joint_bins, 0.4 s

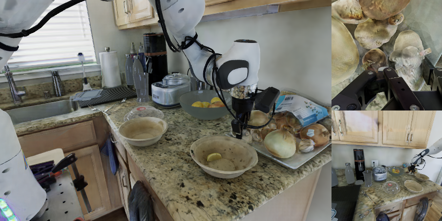R joints -13 47 6 -93 1 149 -116, 719 -94 43, 17 5 -98, -95 -27 -17, 39. Camera 122 -482 412, 51 78 -37, 83 -56 -5

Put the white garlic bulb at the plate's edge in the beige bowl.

122 120 134 115 132 140 123 0
